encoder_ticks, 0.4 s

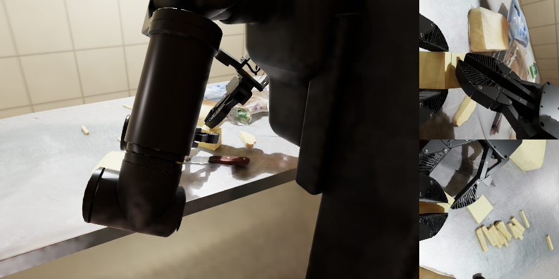R joints -38 -41 53 -124 -45 64 9, 391 8 75, 25 60 -76, 93 -37 0, 14. L joints 16 26 -16 -120 3 23 -34, 370 30 45, 49 -76 -42, -84 -54 0, 54. Camera -426 426 504, 79 -40 -47, -45 -89 0
1618,1582,2652,641,1537,2776,2154,14,2227,2343,1862,680,2081,2312,1662,54

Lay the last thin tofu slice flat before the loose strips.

1618,1582,2652,641,1537,2776,2154,14,2247,2355,1878,669,2089,2302,1657,51
